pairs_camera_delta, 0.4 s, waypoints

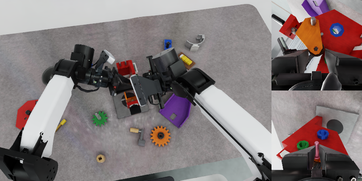R 28 -25 619, -47 -1 88, 25 96 14, 8. L -19 -21 617, 90 17 41, -26 -55 80, 33. Camera 748, 0 -39 -92

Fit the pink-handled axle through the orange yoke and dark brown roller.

R: position x=-2 y=+2 z=+3 rotation rx=-1.2 ry=-4.9 rz=+2.0 grip=-8 | L: position x=+9 y=-1 z=+1 rotation rx=+2.3 ry=+1.5 rz=+0.6 grip=+1
